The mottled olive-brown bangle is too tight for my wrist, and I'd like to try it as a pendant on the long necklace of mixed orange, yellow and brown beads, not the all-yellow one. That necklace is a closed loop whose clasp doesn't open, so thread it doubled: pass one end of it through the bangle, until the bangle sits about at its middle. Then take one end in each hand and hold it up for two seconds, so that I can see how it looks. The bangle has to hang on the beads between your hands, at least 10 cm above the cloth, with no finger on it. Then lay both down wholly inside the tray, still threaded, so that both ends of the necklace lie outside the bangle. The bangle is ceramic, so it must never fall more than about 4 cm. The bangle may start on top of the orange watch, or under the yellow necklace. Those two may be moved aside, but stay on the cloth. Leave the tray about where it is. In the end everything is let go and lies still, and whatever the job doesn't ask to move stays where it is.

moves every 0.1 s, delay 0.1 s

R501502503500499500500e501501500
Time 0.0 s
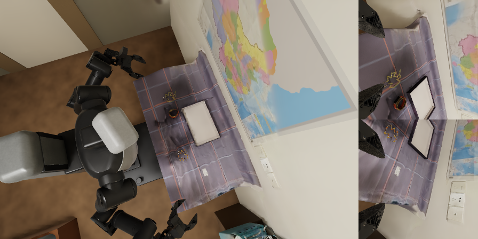C577 R518773190562558553566498425093e403756186 L445775398581559494493499400092e352756331

R504507513499496501500e505502499
R507514527499491501500e511504498
R508519541498485502500e516505497
R507525551497482503500e520506496
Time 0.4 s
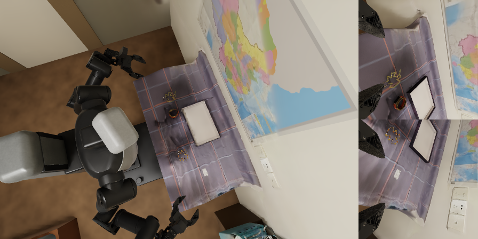C577 R520777197556560557572498431093e406757186 L445775398581559494493499400092e352756331

R504529560496479503500e522507496
R498533566495476503500e524507497
R491536568493474504500e525506497
R484538567492472504500e526505497
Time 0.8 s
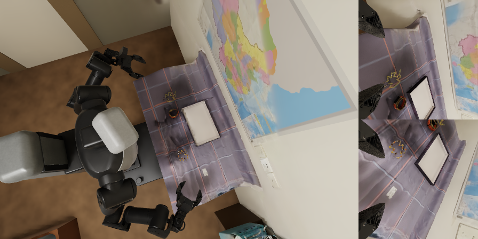C577 R520789220535566566590497456093e414759184 L445775398581559494493499400092e352756331

R477538563491472503500e525504497
R472537554490473503500e522503497
R468535546490474503500e521502498
R469532536490477502500e519501498
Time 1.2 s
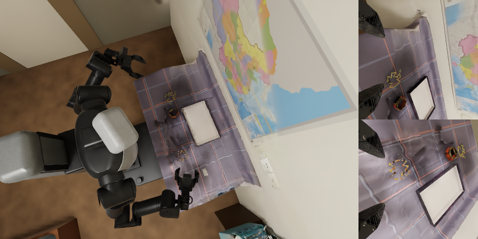C577 R511804243507577564600497493093e423760183 L445775398581559494493499400092e352756331

R472527526491480502500e515501498
R478520517493485501500e511501499
R487512509496491501500e506500499
R494505504499496501500e503500500
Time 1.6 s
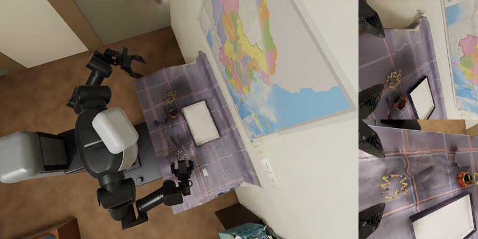C577 R501814252491583554599500517093e429761182 L445775398581559494493499400092e352756331

hold
hold
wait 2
L504502498500501500500e502501501
L515509492499506499500e506504505
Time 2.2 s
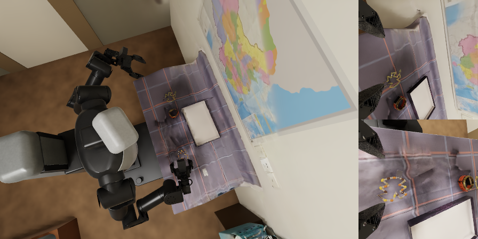C577 R501814252489584554598500519093e430761182 L445775398581559494493499400092e353756332

L530517482499512498500e513508510
L543526471498517498500e519510513
L552532458498522499500e524512516
L555537447499526500500e527512518
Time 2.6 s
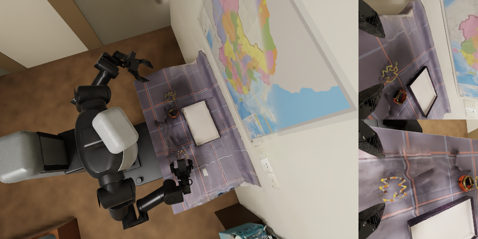C577 R501814252489584554598500519093e430761182 L457783390579557479475499403092e358759335

L552539438500529501500e529511519
L545541432501531502500e529509518
L535540431502531502500e528508517
L524538435503529503500e525506515
